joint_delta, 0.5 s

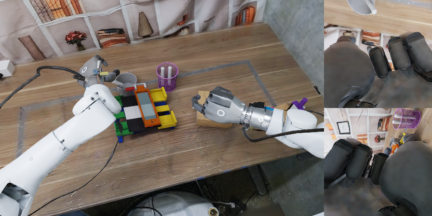R joints -91 -66 14 -134 -101 9 -10, 471 -178 210, 87 -7 -49, -29 -88 -39, 34, tips -36 -147 228, -31 -188 228, -10 -145 131, 11 -149 125, 27 -153 115. L joints 6 42 62 -116 -29 71 36, 679 98 220, 49 -47 -74, 74 67 7, 34, tips -30 143 236, -29 185 235, -4 146 139, 19 148 135, 33 153 123. Camera 48 86 875, 53 -15 -83, -27 -96 0

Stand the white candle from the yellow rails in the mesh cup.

R500500500500500500500502t500500500i500500500l500500500 L500626500411455472493506t499499500i500501500r500500500
